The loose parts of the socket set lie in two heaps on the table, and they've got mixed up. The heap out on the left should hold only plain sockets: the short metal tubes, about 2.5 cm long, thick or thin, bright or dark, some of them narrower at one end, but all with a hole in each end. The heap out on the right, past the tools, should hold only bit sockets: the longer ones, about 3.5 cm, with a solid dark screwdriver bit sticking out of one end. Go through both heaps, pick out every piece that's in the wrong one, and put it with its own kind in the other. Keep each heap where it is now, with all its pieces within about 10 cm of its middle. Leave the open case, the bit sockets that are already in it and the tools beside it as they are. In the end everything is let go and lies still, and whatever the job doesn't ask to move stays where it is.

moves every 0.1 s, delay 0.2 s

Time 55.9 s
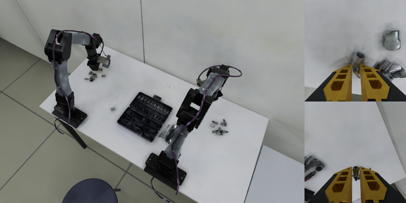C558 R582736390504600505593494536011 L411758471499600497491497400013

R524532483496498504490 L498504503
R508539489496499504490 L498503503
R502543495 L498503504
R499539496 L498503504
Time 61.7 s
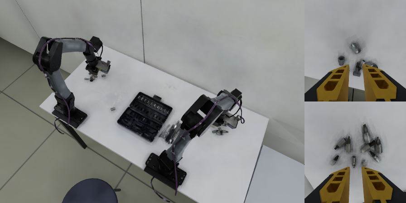C558 R588752371507600504453507412021 L415750458504600509472510404024

R501489501503503499500 L502496502
R501489501503503499500 L501496502
R501489500503503500500 L501496502
R500489500503503500500 L501496502
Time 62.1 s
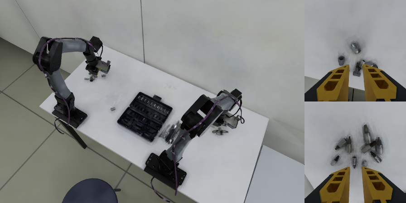C558 R588752371507600505453508412021 L415750458504600509472510404024

R500489500503503500500 L501496502
R500489500503503500500 L501496502
R500489500503503500500 L501496502
R500489500503503500500 L502496502
R501489500503503500500 L502496502
R501489500503503500500 L502496502
R500489500502503499500 L501497502
R500489500502502499500 L501497502
R500489501502502499500 L501497502
R500489501503502499500 L501498501
R500489501503502499500 L501498501
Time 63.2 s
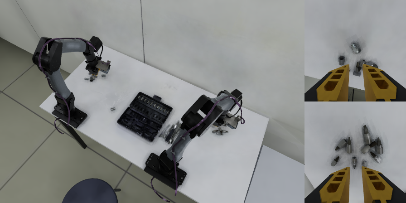C558 R589752371507600505452508413021 L416749459504599510472510404024

R500489501 L501498501
R500489501502502499500 L501498501
R501489501502501499500 L501498501
R501489501 L501498501
R501489501
R501489501
R501489501
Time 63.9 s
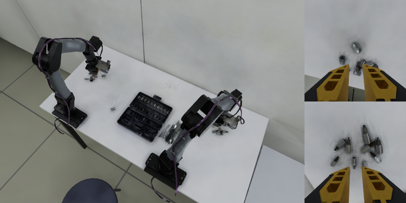C558 R589752371507600505451508413021 L416749459505599510472511405024

R500489501
R500491501
R500495500
R499498499
R499498499
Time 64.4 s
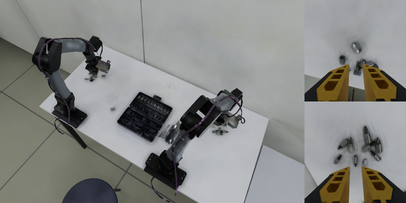C558 R589750372509599507451510413021 L416749459505599510472511405024

R499498499
R496500496499501502500 L498502500500499500513
R494501492498501503500 L496504499499499501513
R491502489497501504500 L495506498498499501507
R487504486496501506500 L496508498497498501500
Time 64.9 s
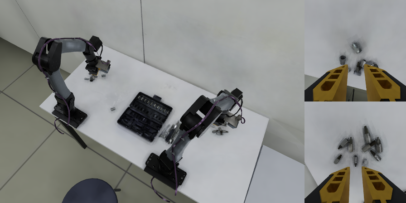C558 R589750372509599507451510413021 L416749459505599510472511405033

R487505487495501507500 L495511496496498502500
R488506490494501508500 L495515495494499503500
R489509491494501507500 L494518494493499503500
R491512493494500507500 L494521493492499504500
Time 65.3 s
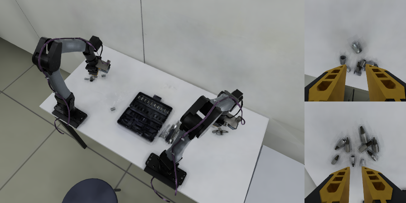C558 R588750370507600506450508414021 L416749459505599510472511405036

R492515494494500507500 L493522493492499504500
R492519494494500507500 L493522492491499504500
R492522494493500508500 L493522492492499504500
R492522494493500508500 L493522492491499504500
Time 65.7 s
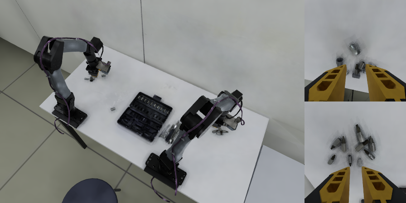C558 R587751369504600504450505414021 L415752458503600507472507404036

R492522493493500508500 L493521492492499504500
R492519494494500507500 L493520491492499504500
R493517494494500507500 L494518492493499503500
R493517494494500507500 L494515493494499503500
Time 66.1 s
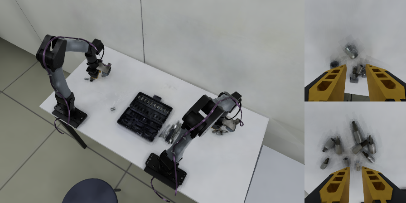C558 R586755368501600500450501413021 L415755457501600502472502404036

R492518494494500507500 L494514493494499503500
R492517494494500507500 L494512494495499503500
R493514494495500506500 L495512494495499502500
R493513495495500506500 L495512494495499502500
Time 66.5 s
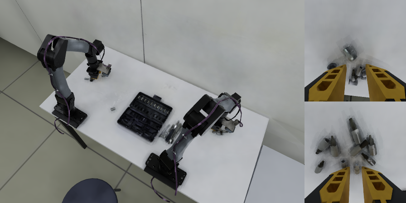C558 R585757368499600499450498413021 L415756457501600501472501404036

R494511495495500505500 L495512494495499502500
R494511495495500505500 L494512494495499503500
R494511495495500505500 L494512494495499503500
R494511495496500505500 L495510494496499502500
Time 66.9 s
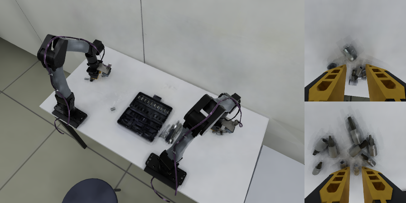C558 R585757367498600498450498413021 L415756457501600500472501404036

R494511496496500505500 L495507495496499502500
R494509496496500505500 L495507495497499502500
R494508496496500504500 L496507495497499502500
R494508496496500504500 L496507495496499502500
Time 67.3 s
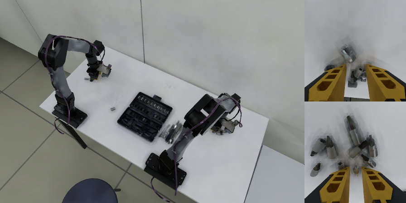C558 R585758367497600498450497414021 L414757456500600499473499404036

R494508496497500504500 L496507495497499502500
R494508496497500504500 L496507495497499502500
R494508496497500504500 L496507495497499502500
R494508496496500504500 L496507495497499502500
R494508496496500504500 L496507495496499502500
R494508496497500504500 L496507495497499502500
R494508496497500503500 L496505496497499501500
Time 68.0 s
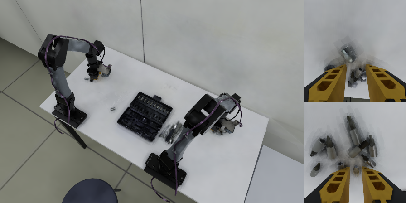C558 R585758367497600497450496414021 L414758456500600499473499404036

R494508496497500503500 L496505496497499501500
R494508496497500503500 L496505496497499502500
R494508496497500503500 L496505496498499502500
R494508496497500503500 L496505496498499502500
R494508496497500503500 L496505496497499502500
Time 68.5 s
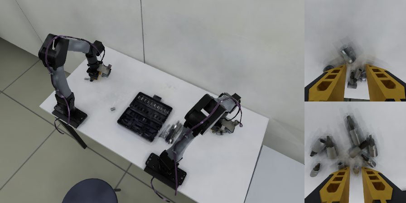C558 R585758367497600497450496414021 L414758456500600498473499404036

R495507496497500503500 L496505496498499502500
R495508496497500503500 L496505496498499502500
R495508496497500503500 L496505496498499502500
R495508496498500503500 L496505496498499502500
R494508496498500503500 L496505496497500502500
R494508496498500503500 L494505496498500502500
R494508496497500503500 L491505497
R494508496497500503500 L491505497498500502500
R495508496497500503500 L492505497498500502500
R495508496498500503500 L492505496498500502500
R495508496498500503500 L493505496498501503500
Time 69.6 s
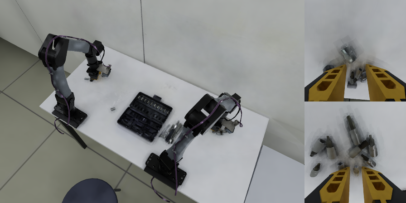C558 R585758367496600497450496414021 L414758456501600498474499403036

R494508496498500503500 L493505496498501503500
R495508496497500503500 L493505496498501503500
R495508496497500503500 L493505496498501503500
R495508496497500503500 L493505496498501503500
R494508496498500503500 L493505496498501503500
R494508496498500503500 L493505496498501503500
R494508496498500503487 L493505496498501503473
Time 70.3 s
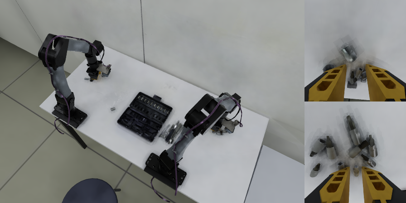C558 R585758367496600497450495414021 L414758456501600498474499403036

R495508496497500503487 L493505496498501503473
R495508496497500503494 L493505494497501503486
R495507496497500503500 L494505493497501503500
R494507496498500503500 L494505493497501503500
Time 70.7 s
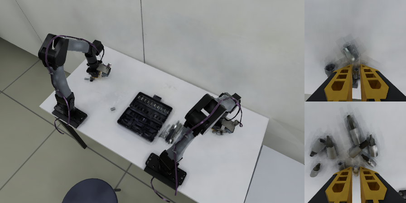C558 R585758367496600497450495414011 L414758457501600499475499403011

R494507496498500503500 L494505493497501503500
R494507496498500503500 L494505493497501503500
R495508495497500503500 L494505493497501503500
R495508495497500502500 L494504493497501502500
R495507496497500502500 L494505493497501503500
R494508496498500503500 L494505493497501503500
R495507496498500503500 L494505493497501503500
R495507496498500503500 L494505493497501503500
R495507496498500503500 L494504493497501503500
R494507496497500503500 L496496496500501501490
R495507495497500502500 L497487500504501500490
R495508495497500502500 L499470505509501498491
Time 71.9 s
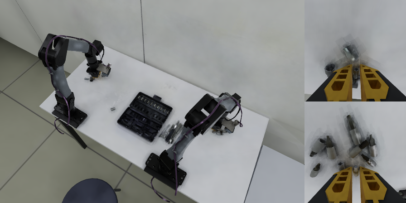C558 R585758367496600497450495414011 L414758457501600499475499403011

R495508495498500503500 L501454509515501496491
R494507496498500503500 L512443495513502496491
R494507496498500503500 L522441477507502498491
R495507496498500503500 L537459454
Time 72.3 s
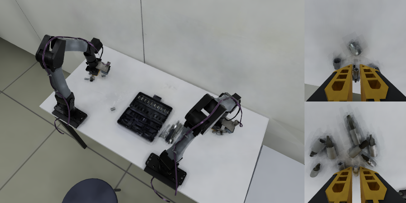C558 R585758367496600497449495414011 L414752459504600507475508404011

R495507496498500503500 L549472441498501501491
R495507496497500502500 L551483434497498502491
R495507495497500502500 L549488433497495502491
R495508495497500503500 L547488435498493502491
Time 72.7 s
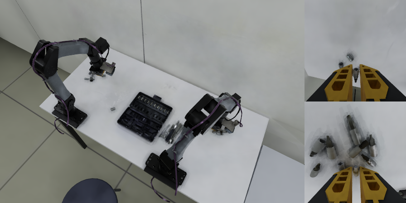C558 R585758367496600497449495414011 L428742446505600508467509406011

R495507496498500503500 L547488438498493501491
R494507496498499503500 L545490445498492500491
R494507496498499503500 L543495449498492501491
R494508496498499503500 L534507458497493501491
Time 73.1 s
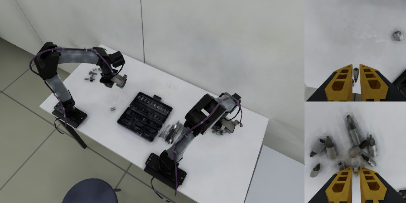C558 R585758367496600497449495414011 L444741424502600504464505407011

R495507496498499503500 L528516465497494501491
R495507495497499503500 L517525478497494500491
R495507495497499502500 L514529488497496497491
R495507495497499502500 L511528493498497495491
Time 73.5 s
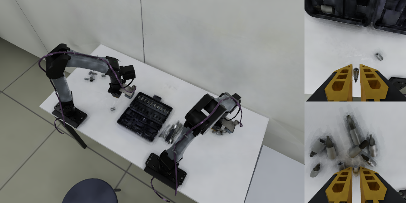C558 R585758367496600497449495414011 L453746411496600502466500406011

R494508496498499503500 L508527494498499495491
R494507496498500503500 L509521495499499495491
R494507496498500503500 L510516495499500494491
R495508496498499503500 L510508495499500494491
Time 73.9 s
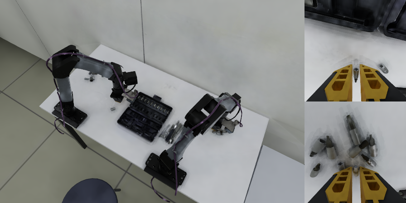C558 R585758367496600497449495414011 L454756410495600500469499405011

R495508496497499503500 L508503495499500495491
R495507495497499502500 L506503494499500496491
R495507496497499502500 L506503494499500496491
R494508496498499503500 L506503494499500496491
R495507496498500503500 L506503494499500496491
R495507495498500503500 L506503494499500496491
R494507496498499503500 L506503494499500496491
R495507496498499502500 L512487496500500490524
R495507495497499502500 L518472497502500484524
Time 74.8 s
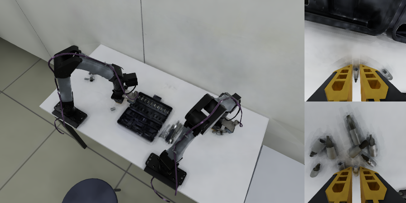C558 R585758367496600497449495414011 L455758410495600500469499405011

R495508495497499502500 L518451497502494481518
R494507496498499503500 L515433495502488481500
R494508496498500503500 L497442480499475486500
R494507496498499503500 L480457465495465491500
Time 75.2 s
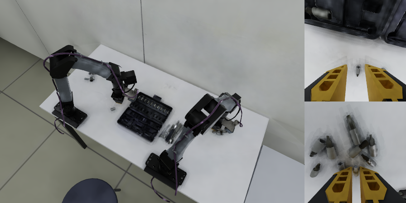C558 R585758367496600497449495414011 L457752411505600503472504404033

R494507496498499503500 L469482460492459495500
R495508495498499503500 L463502463490454498500
R495508495497499502500 L474515477491461499500
R495507495497499502500 L488518487493469498500
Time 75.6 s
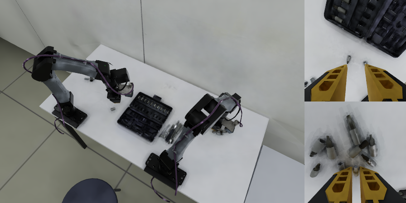C558 R585758367496600497449495414011 L453741402514599504502504400033

R495507496498499502500 L501514494496480495500
R494507496498500503500 L509511495498489493500
R494508496498499503500 L510506496499494493500
R494507496498499503500 L509502496499497494500
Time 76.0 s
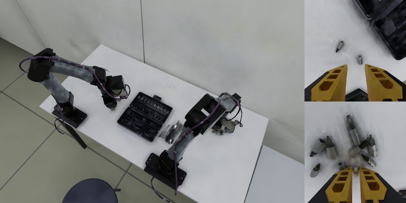C558 R585758367496600497449495414011 L445748399508600502531500405033

R495507496498499503500 L509498496499499494500
R495507496498499502500 L508498495499500495500
R495508495497499502500 L506498495499500496500
R495507495497499502500 L506498495499500496500
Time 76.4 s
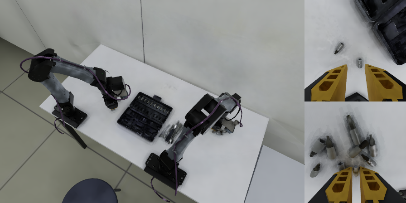C558 R585758367496600497449495414011 L446750399510599503534499406033

R494508496498499503500 L505498495499500496500
R494507496498500503500 L505498495499500496500
R494508496498499503500 L505498495499501496500
R495507496498499503500 L505498495499501496500
R495507496498499502500 L505498495499501496500
R495507496498499502500 L505498495499501496500
R495507495497499502500 L505498495499501496500
R495508496498499503500 L504497496499501497500
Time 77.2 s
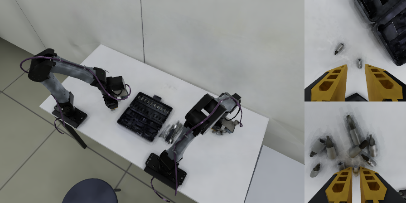C558 R585758367496600497449495414011 L447750399511599503535499406033

R494508496498499503500 L504497497499500497500
R494507496498499503500 L503496498
R495507496498499502500 L503496499
R495508495497499502500 L502497499
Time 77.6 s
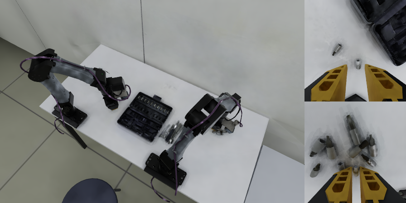C558 R585758367496600497449495414011 L447750398512599502534497406033

R495508496498499502500 L502497499
R494507496498499503500 L502497499
R494507496498500503500 L501497499
R494507496498499503500 L501497499
R495507496498499503500 L501496500
R495507496498499502500 L501496500
R495507496497499502500 L502496500
R495508495497499502500 L501498497500498499500
R495508496498499503500 L501500494499496500500
R495507496498500503500 L500502494499494501500
R494507496498499503500 L500504496499492502500
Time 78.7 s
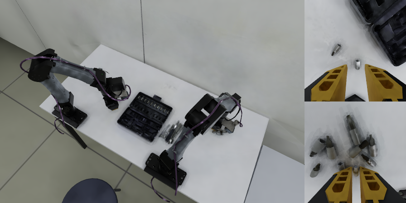C558 R585758367496600497449495414011 L447750397512599501535497406033

R495507496498499503500 L498508498499494503500
R495507496498499502500 L496511499499496505500
R495507496498499502500 L495513500499498506500
R495508495497499502500 L494513499499499507500
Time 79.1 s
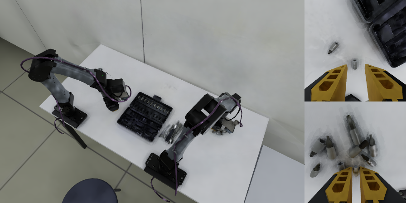C558 R585758367496600497449495414011 L447751396511599501540496408033

R495508496498499503500 L494512499500499506500
R494507496498499503500 L494511500500499506500
R494508496498499503500 L495509500500500505500
R495507496498499502500 L494510500500500505500
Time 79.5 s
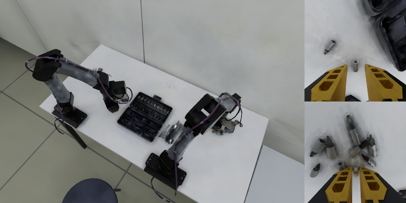C558 R585758367496600497449495414011 L446755396505600500541498409033

R495508495497499502500 L494510500500500505500
R495507495498499503500 L494510500500500506500
R494507496498499503500 L495507500500500505500
R494507496498499503500 L496505500500500504500
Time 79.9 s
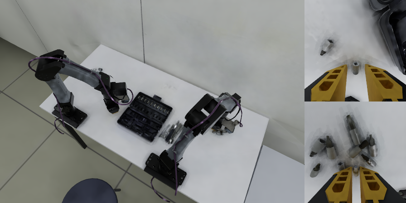C558 R585758367496600497449495414011 L445757396502600500541499409033

R495507496498499502500 L497502501
R495507495497499502500 L497502501
R495508495497499502500 L497502500
R494508496498499503500 L497502500
R494507496498500503500 L497502500
R494507496498499503500 L497502501
R494507496498499503500 L497502501500500502477
R495507496498499502500 L497502500500500502477
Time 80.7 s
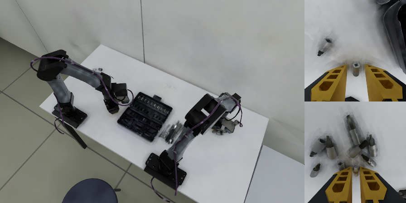C558 R585758367496600497449495414011 L445758396501600500541500409033

R495507496498499502500 L497502500500500502487
R495508495497499502500 L497502500
R494508496498499503500 L497502500
R494507496498499503500 L497502500
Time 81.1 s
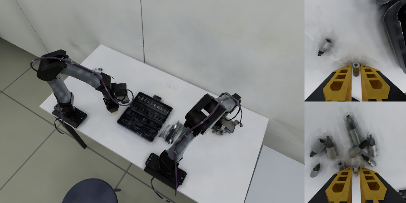C558 R585758367496600497449495414011 L445758396501600500541500409013

R494507496498499503500 L497502500500500502506
R495508496498499503500 L497502500
R495507496498499502500 L497502500
R495508495497499502500 L497502500
R495507495497499502500 L497502500
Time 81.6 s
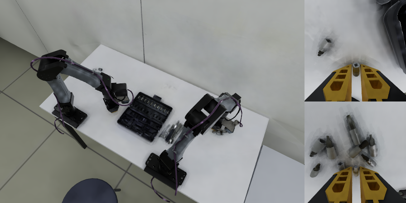C558 R585758367496600497449495414011 L445758396501600500541500409013

R495507496498499503500 L498501500
R494508496498500503500 L498501500
R494508496498499503500 L497502500
R497498498500499500489 L502493501500500498490
R500489500502499498489 L507484501501500493490
R503472503505499494490 L512469502501500486490
R507454505509499489490 L518453502502500480490
R497433506508495490490 L506445515502500484490
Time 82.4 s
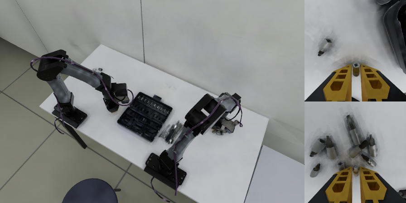C558 R585758367496600497449495414011 L445756396503600500541499409013

R485420506506491492490 L491445528501500492490
R456437508502487496490 L474460549500500500490
R432457514501483498490 L465472562500502503490
R414477514499480499490 L457483566500505504490
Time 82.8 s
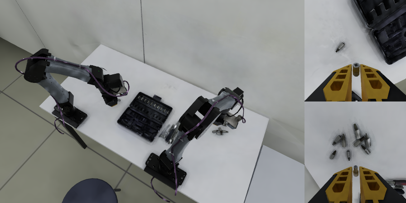C558 R584743369504600504451505413011 L446744401516599502544494410013

R410489510497481500490 L456486565500509504490
R415492509498483499490 L461486564500511503490
R419492510499483497490 L464488563500512503490
R420491510500483496490 L467493558499512504490
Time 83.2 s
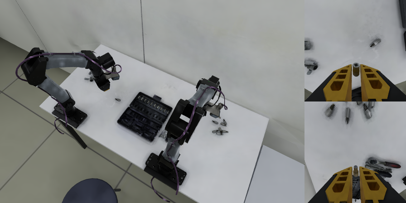C558 R557736376502600503474503404011 L432741424510599501551496414013

R422492510501483496490 L468495554500512504490
R424493509501483496490 L474506543500511504490
R425493509500483496490 L478516535501510504490
R425493510500482496490 L486524522502508504490
